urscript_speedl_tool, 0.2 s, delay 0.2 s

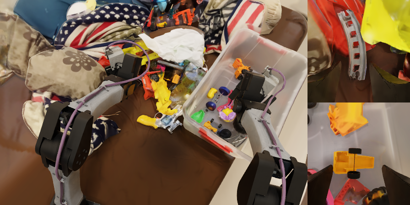R 378 738 322, 58 66 48, 68 -6 -73, 81. L -150 733 429, -37 62 69, 89 3 45, 45. Camera 770, -1 92 40, 100 1 0

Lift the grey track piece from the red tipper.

speedl(in_tool([0.059, 0.013, -0.044, 0.09, -0.07, -0.18]), a=5) # right
rq_move(15) # right
speedl(in_tool([-0.015, 0.001, 0.026, -0.01, 0.01, -0.01]), a=5) # left
rq_move(121) # left
